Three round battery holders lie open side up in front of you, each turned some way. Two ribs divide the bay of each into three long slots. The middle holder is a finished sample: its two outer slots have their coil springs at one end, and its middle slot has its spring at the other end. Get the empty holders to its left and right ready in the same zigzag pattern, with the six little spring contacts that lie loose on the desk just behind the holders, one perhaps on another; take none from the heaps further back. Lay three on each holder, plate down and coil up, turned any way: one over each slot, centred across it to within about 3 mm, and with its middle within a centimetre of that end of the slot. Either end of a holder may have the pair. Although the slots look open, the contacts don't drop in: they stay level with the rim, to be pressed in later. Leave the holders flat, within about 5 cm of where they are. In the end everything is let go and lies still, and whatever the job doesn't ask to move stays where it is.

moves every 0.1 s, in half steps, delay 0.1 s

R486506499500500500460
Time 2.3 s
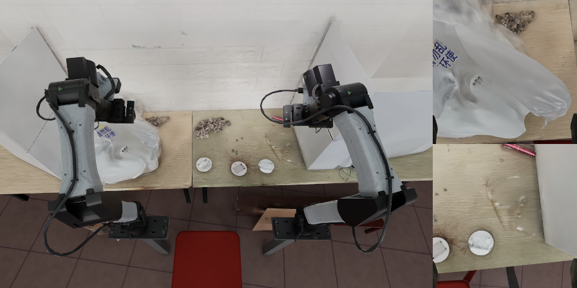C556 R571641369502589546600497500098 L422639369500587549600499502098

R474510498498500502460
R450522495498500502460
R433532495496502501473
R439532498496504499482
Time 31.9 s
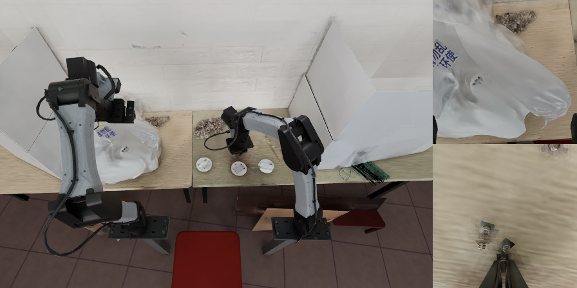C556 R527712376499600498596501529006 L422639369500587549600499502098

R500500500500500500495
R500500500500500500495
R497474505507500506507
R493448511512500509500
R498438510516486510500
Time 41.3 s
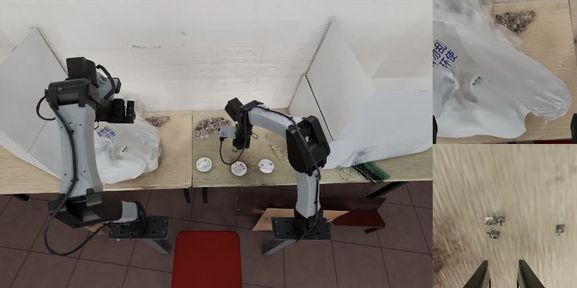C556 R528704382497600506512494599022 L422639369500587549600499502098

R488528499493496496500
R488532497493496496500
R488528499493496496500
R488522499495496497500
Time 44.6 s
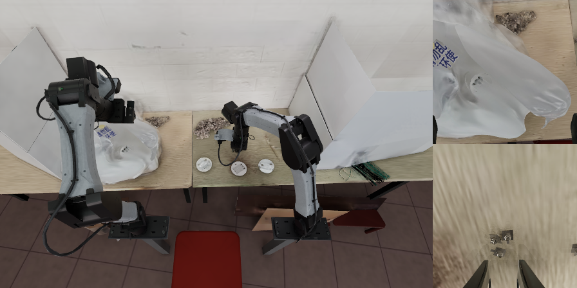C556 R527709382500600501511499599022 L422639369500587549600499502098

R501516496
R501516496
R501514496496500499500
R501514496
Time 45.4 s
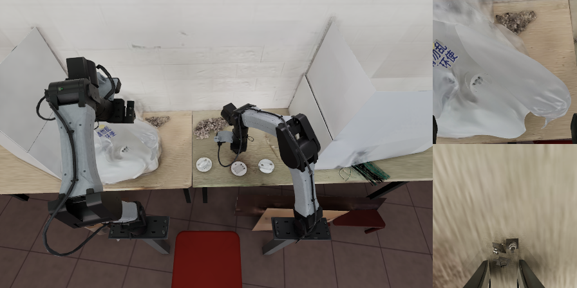C556 R527712381501600499510501599022 L422639369500587549600499502098

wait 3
R500500500500500500495
R500500500500500500495
R500500500500500500494
R500500500500500500494
R500500500500500500494
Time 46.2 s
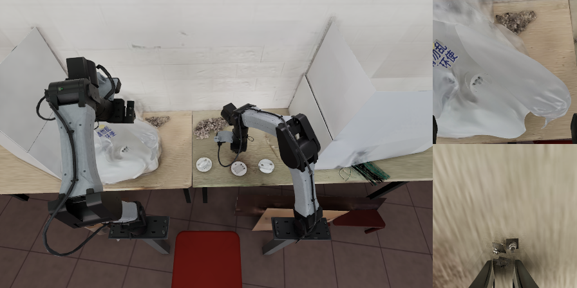C556 R527712381501600499510501599015 L422639369500587549600499502098

R500500500500500500495
R500500500500500500495
R500500500500500500495
R500500500500500500495
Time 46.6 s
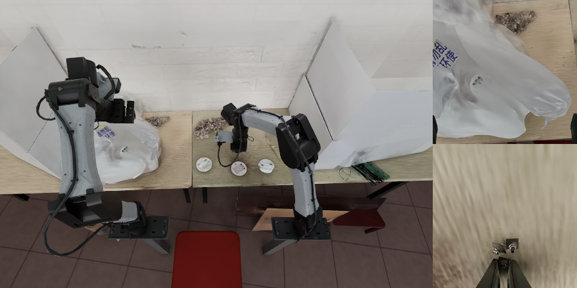C556 R527712381501600499510501599009 L422639369500587549600499502098

R500500500500500500495
R497474505507500506507
R493448511512500509500
R505440503514502509500
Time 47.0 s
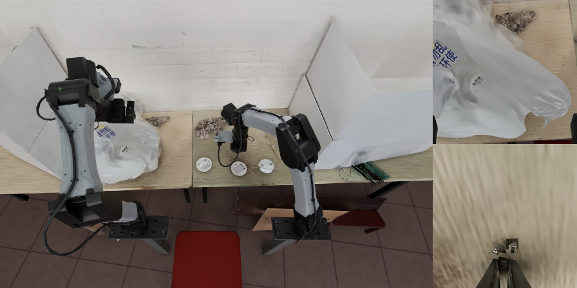C556 R527712381501600499510501599009 L422639369500587549600499502098

R517430496516504512500
R544436479516506512500
R563450467512506509500
R562466471511506507500
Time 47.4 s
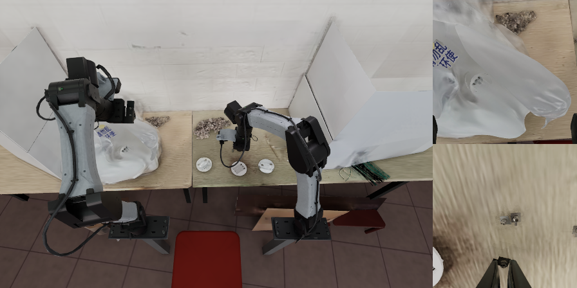C556 R530705378498600504511496599009 L422639369500587549600499502098

R564476474509506506500
R566482472511506507500
R574484464511506507500
R552482479509504506500
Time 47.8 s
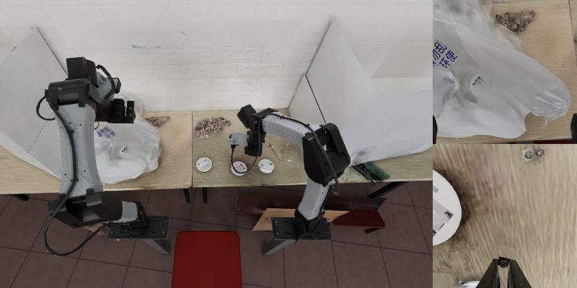C556 R541703372498600505515495599009 L422639369500587549600499502098

R550482481511502507500
R554486478511502505500
R568492462509504504500
R568492464507506504500
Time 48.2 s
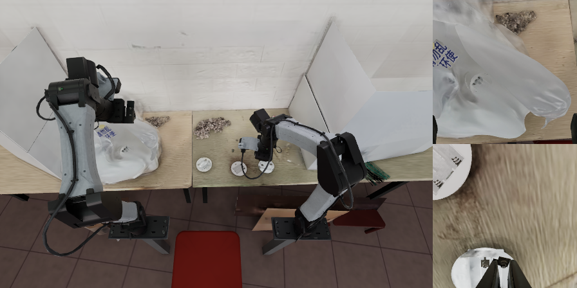C556 R551702367497600507517493598009 L422639369500587549600499502098

R556496472505504503500
R544502477504504501500
R528502484
R519508490502502502500
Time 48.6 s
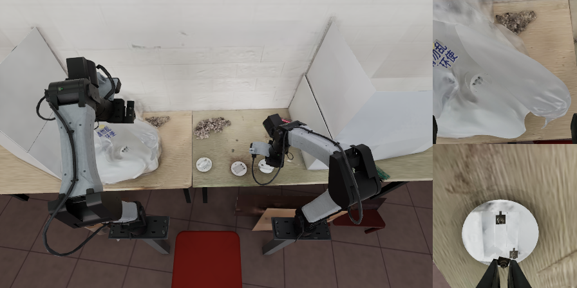C556 R559702362498600507520493598009 L422639369500587549600499502098

R514510493500502502500
R512514492498504502500
R508514492
R506516491496502499500
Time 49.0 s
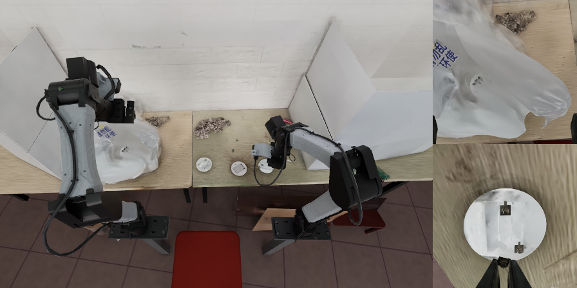C556 R561704360498600506520494598009 L422639369500587549600499502098

R506520491492504498500
R506522491490504498500
R506522491492504498500
R505514495
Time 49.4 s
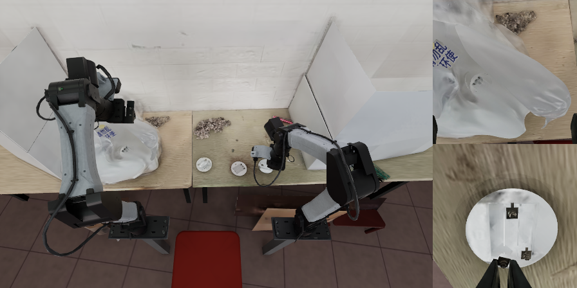C556 R562707359500600502520498598009 L422639369500587549600499502098

R505508497
R505506497
R505506495
R505506495
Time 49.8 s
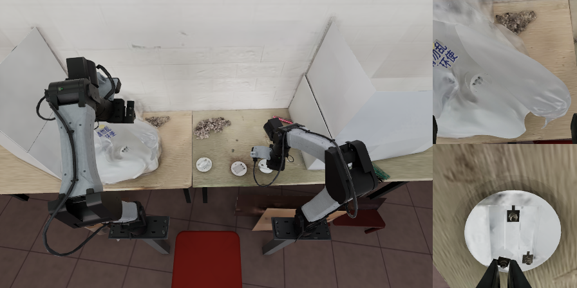C556 R562707359500600502520498598009 L422639369500587549600499502098

R506506493
R506506493
R506506493
R506504493
R505504495
R505504495
R505502497
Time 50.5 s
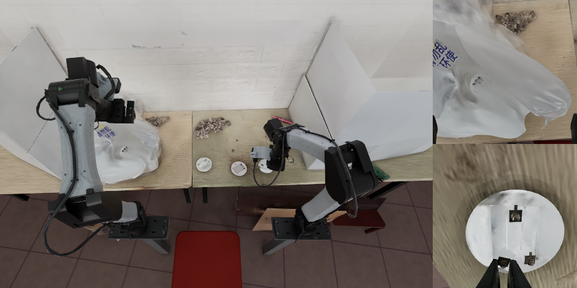C556 R562708359500600501520499598009 L422639369500587549600499502098

R505502497
R505502497
R505502497
R503502497
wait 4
R500498500500502502514
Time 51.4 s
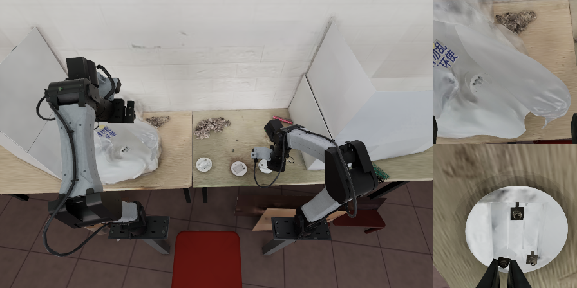C556 R563708359500600501521499598009 L422639369500587549600499502098

R500496500500502502507
hold
hold
hold
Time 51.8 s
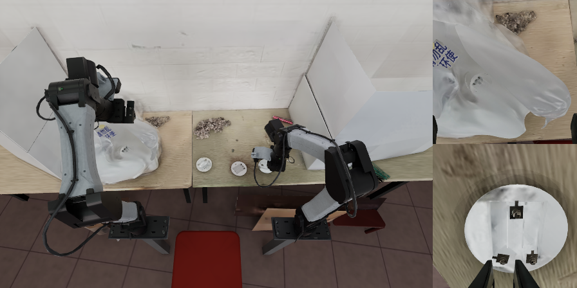C556 R563708359500600501521499598017 L422639369500587549600499502098

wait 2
R496470509511500505500
R494444517524500510500
R485446521524512510500
R479462522517524508500
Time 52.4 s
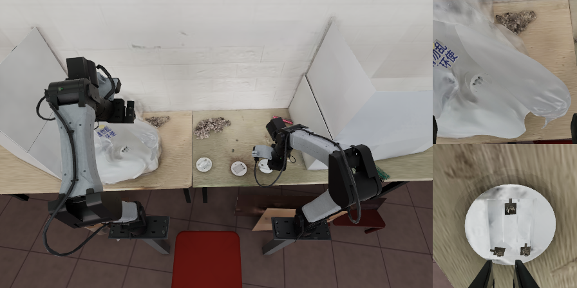C556 R562704360497600507522494597017 L422639369500587549600499502098

R462486524505538507506
R445494533498546508506
R427496541498550508500
R417498547496554507500
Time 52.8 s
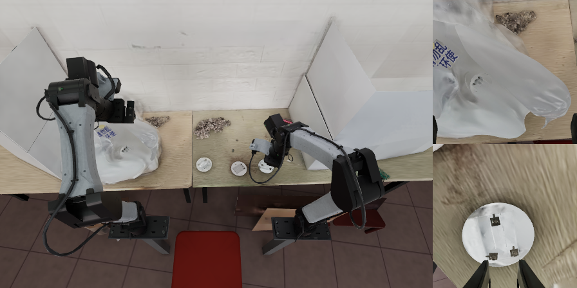C556 R557701363495599511538492592022 L422639369500587549600499502098

R437498535497542505500
R437500535497542505500
R434500536497544505500
R435502534497538503500
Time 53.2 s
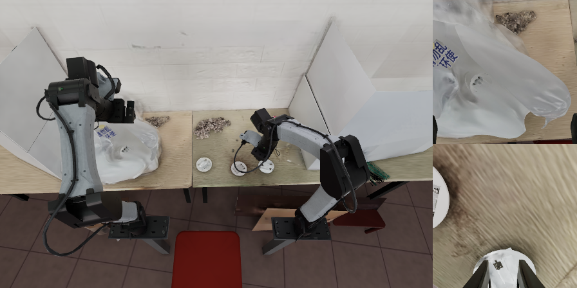C556 R548700368494599510555494583022 L422639369500587549600499502098

R428502537497540503500
R426504536495544503500
R437504533495538503500
R435506534495542503500
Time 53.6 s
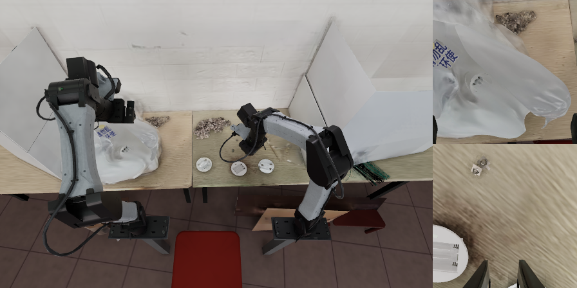C556 R537700373494599509570498572022 L422639369500587549600499502098

R438506529495544503500
R447506525496536501500
R452512520496538501500
R461518516494540501500
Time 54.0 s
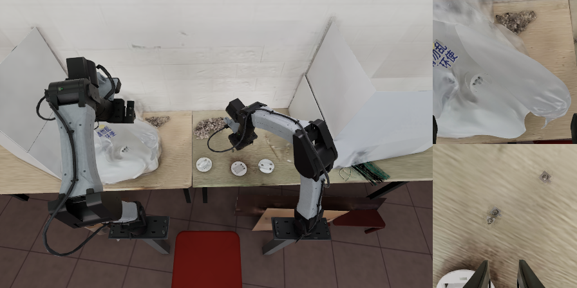C556 R527700378493599509582501557022 L422639369500587549600499502098

R468520513494536499500
R475528509495532497500
R485530503493528496500
R489530502493526494500
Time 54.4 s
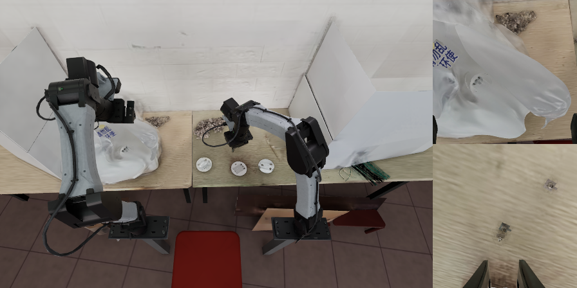C556 R523702380494600507592503539022 L422639369500587549600499502098

R491524502497518495500
R491522504499512496500
R491522502499506496500
R493528503497504495500
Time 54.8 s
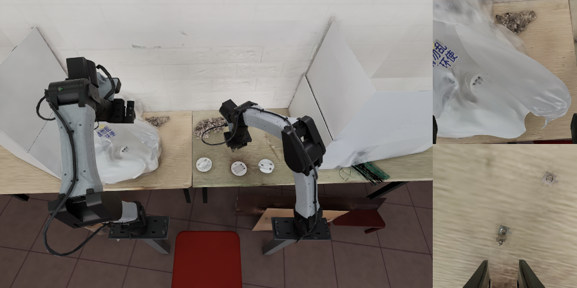C556 R523705380496600504595503530022 L422639369500587549600499502098

R494532501497504495500
R494528501497502495500
R493520503
R493516505
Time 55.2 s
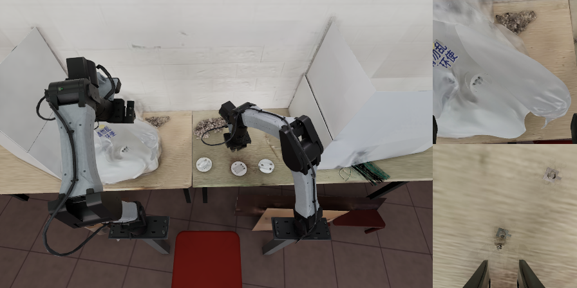C556 R523707379497600502596502527022 L422639369500587549600499502098

R493516505
R493514505
R493514505
R493514505
R493514505
R493514505
R493514505
R493514505
R493512505
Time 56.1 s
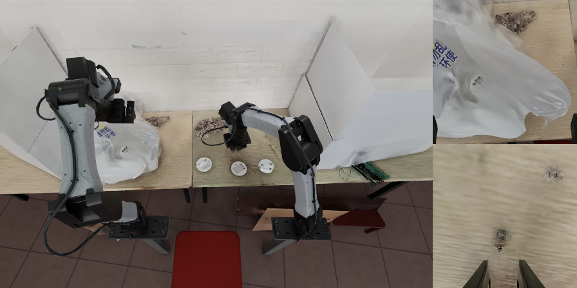C556 R523708379497600501596502527022 L422639369500587549600499502098

R493504505
R494498507
R498496508
R499498506
